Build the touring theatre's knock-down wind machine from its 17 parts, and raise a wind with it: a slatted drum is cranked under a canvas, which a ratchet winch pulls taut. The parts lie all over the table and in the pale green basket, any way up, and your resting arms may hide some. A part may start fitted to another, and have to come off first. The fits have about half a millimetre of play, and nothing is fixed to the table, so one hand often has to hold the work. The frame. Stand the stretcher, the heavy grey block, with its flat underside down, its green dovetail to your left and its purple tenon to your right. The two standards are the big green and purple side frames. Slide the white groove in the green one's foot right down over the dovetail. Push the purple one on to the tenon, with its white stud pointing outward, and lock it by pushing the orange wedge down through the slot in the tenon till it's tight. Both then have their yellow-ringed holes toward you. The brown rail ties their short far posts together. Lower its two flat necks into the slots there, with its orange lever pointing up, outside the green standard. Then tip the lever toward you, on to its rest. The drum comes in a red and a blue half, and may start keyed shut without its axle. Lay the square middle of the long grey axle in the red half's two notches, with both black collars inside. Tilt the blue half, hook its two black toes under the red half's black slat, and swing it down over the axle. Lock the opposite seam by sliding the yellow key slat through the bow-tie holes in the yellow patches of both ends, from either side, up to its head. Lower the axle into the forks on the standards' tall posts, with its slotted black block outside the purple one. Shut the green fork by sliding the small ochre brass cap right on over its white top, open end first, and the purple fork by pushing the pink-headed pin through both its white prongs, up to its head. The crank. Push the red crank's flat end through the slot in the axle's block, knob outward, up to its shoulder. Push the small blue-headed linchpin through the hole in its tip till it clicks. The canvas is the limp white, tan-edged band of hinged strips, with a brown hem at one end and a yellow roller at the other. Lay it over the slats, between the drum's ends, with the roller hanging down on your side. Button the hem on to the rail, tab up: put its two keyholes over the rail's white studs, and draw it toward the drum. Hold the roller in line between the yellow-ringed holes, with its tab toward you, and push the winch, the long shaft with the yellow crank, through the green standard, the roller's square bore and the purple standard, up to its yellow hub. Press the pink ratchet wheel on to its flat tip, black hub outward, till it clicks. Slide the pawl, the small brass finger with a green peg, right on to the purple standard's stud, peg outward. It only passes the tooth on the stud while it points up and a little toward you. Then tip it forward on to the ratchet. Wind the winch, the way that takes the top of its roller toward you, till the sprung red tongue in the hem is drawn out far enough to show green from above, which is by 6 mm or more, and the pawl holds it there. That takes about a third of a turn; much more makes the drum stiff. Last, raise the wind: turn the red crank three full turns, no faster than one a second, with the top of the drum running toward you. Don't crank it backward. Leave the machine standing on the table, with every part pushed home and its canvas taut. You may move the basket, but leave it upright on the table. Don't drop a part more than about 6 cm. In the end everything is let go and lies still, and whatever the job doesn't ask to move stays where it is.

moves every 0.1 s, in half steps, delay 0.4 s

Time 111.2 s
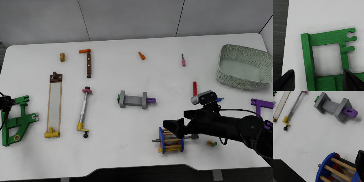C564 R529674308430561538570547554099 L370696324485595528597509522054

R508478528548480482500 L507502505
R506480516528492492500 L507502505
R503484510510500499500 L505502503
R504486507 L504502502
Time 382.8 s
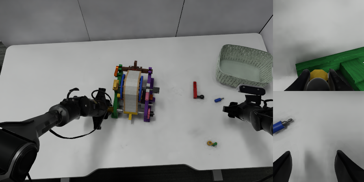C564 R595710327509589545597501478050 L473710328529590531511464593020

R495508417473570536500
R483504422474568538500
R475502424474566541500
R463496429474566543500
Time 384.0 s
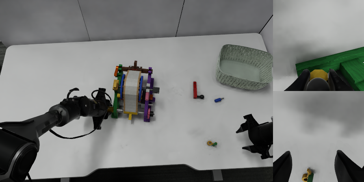C564 R591709298478597507519511403050 L473710328529590531511464593020

R464476489492520525500
R478490490496508514500
R484494490497504508500
R484496490497502508500
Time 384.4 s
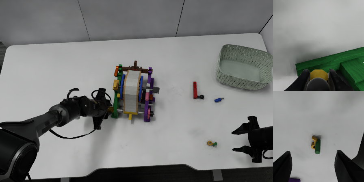C564 R582702296454589509486503401050 L473710328529590531511464593020

R485496489497500508500
R487496490497500505500
R492498494
R496498498
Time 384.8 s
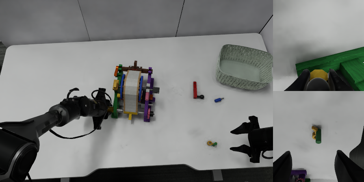C564 R580701296450586511480501402050 L473710328529590531511464593020

hold
hold
hold
hold
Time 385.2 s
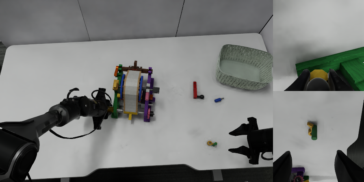C564 R579700294448585510480499402050 L473710328529590531511464593020

R487520503500500500472
R475540505501498502472
R470556508502500499486
R472558511
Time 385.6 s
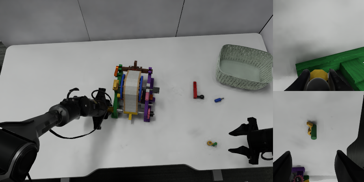C564 R579700294448585510480499402050 L473710328529590531511464593020

R484544509
R488538508
R487534506
R488534505
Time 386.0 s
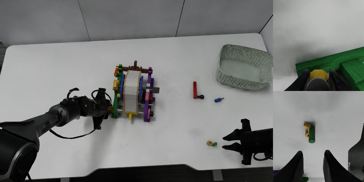C564 R574706295447584510479498402023 L473710328529590531511464593020

R490530503
R491526502
R493524501
R494520500
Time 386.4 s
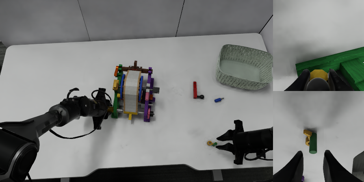C564 R571711296447584510479499402023 L473710328529590531511464593020

R494520500
R494522500
R496518498
R499514498
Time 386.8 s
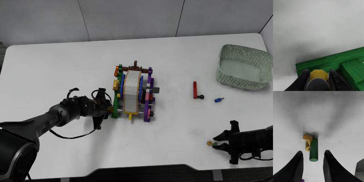C564 R569714297448584511479499402023 L473710328529590531511464593020

R500510497
R502508496
R502508496
R502508496
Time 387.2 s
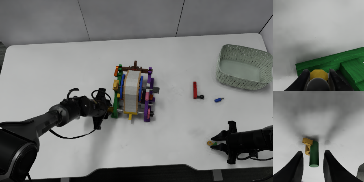C564 R568716297448584511478499402023 L473710328529590531511464593020

R502506496
R500504497500498500478
R502502499500498500478
R500500500500498500491
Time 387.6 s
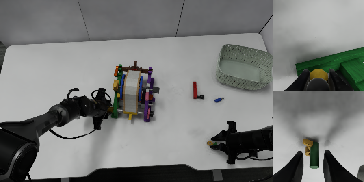C564 R568716297448585511479499402023 L473710328529590531511464593020

R500500500500500500492
R500500500500500500492
hold
hold
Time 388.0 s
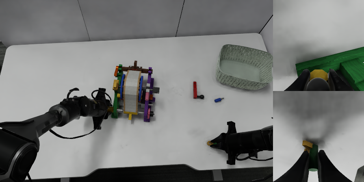C564 R568717296448585510480499402009 L473710328529590531511464593020

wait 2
R501474502502498499492
R504448502
R522452507510484484492
R543470513515468469492
R562486523522456455492
R573492532527450448492
R579488546532448446492
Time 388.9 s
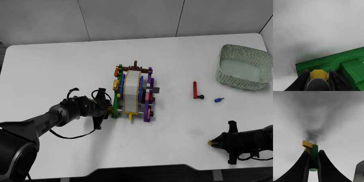C564 R569713296449585510481500402009 L473710328529590531511464593020

R579482556535448443492
R576470567537446445492
R571462573538444446492
R566456583540444445492
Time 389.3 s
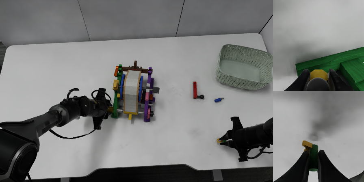C564 R577712298467594509506511401009 L473710328529590531511464593020

R560454588538444446492
R548456599539442448492
R539460606539440450492
R519464611539436453492
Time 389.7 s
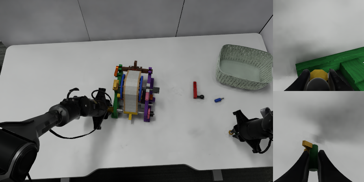C564 R590709308492598520544521413009 L473710328529590531511464593020

R506466611537436455492
R493468596532444464492
R485470581528454474492
R457464595535438473492
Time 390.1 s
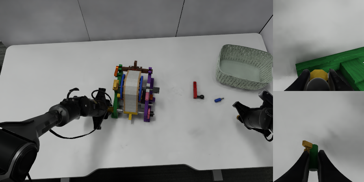C564 R596706320507593536571520433009 L473710328529590531511464593020

R432458614544416465492
R412456610546410468492
R401458593542414475492
R390464568537420484492
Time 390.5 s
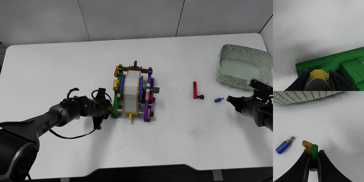C564 R595704333509585551591514460009 L473710328529590531511464593020

R384468552534422487492
R377472535533422490492
R371474521532420491492
R368478503529420496492
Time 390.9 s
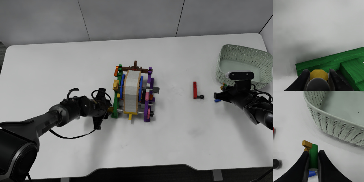C564 R582701347493573568600501508009 L473710328529590531511464593020

R367480490527420498492
R370484469524418503492
R372486455522418505492
R380488437519418507492
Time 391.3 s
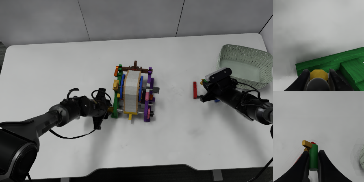C564 R563700352466564569587493549009 L473710328529590531511464593020

R385490425516418510492
R398492419512422511492
R409492415510426512492
R423488445508450509492
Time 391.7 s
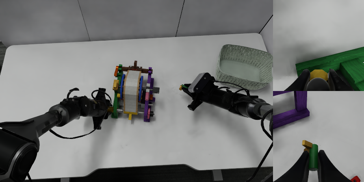C564 R542701346437557553558489581009 L473710328529590531511464593020

R432486474508472506492
R456484495507488505492
R477484504505494503492
R491484511
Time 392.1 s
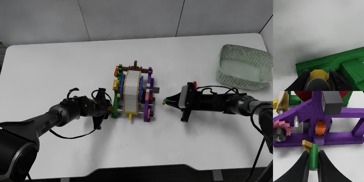C564 R524702331417551522518488598009 L473710328529590531511464593020

R495484512
R495486510
R497488508
R497488505
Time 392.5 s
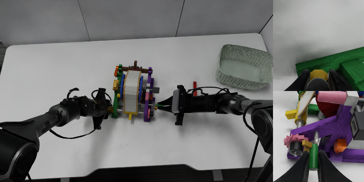C564 R519702329416551518512487598009 L473710328529590531511464593020

R497492503
R498492501
R498494501
R500496500
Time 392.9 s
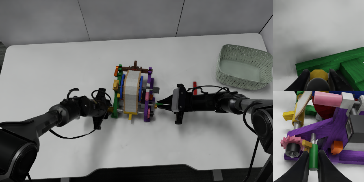C564 R519701330415550518512485598009 L473710328529590531511464593020

hold
hold
hold
R496498501506502498492
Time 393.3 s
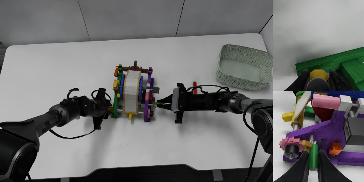C564 R519701330415550518512485598009 L473710328529590531511464593020

R491498502509502495492
R490500503509504495492
R493504504503504495492
R493506501
R490504498
R489502499
